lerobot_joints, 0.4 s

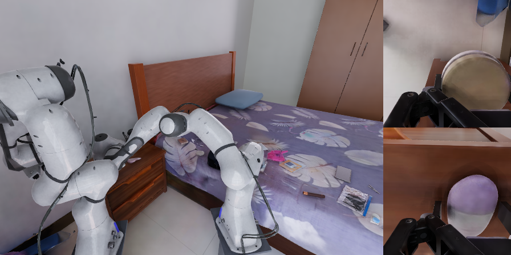R joints 44 59 23 -77 -38 143 37, 383 387 13, 18 19 -97, -71 70 0, 75. L joints 19 -12 27 -162 11 151 80, 266 555 104, 1 0 -100, 71 70 0, 76. Camera -535 -9 794, 88 -14 -45, -16 -99 0
{"right_j1.pos": 44.4, "right_j2.pos": 58.8, "right_j3.pos": 22.9, "right_j4.pos": -76.6, "right_j5.pos": -38.2, "right_j6.pos": 142.9, "right_j7.pos": 36.9, "right_grip.pos": 84, "left_j1.pos": 18.6, "left_j2.pos": -12.0, "left_j3.pos": 27.1, "left_j4.pos": -162.4, "left_j5.pos": 10.9, "left_j6.pos": 151.4, "left_j7.pos": 79.6, "left_grip.pos": 86}

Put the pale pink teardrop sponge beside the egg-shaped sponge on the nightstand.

{"right_j1.pos": 41.1, "right_j2.pos": 51.5, "right_j3.pos": 24.7, "right_j4.pos": -82.1, "right_j5.pos": -35.4, "right_j6.pos": 140.3, "right_j7.pos": 39.6, "right_grip.pos": 85, "left_j1.pos": 17.9, "left_j2.pos": -11.6, "left_j3.pos": 26.0, "left_j4.pos": -162.3, "left_j5.pos": 10.3, "left_j6.pos": 151.5, "left_j7.pos": 78.3, "left_grip.pos": 40}
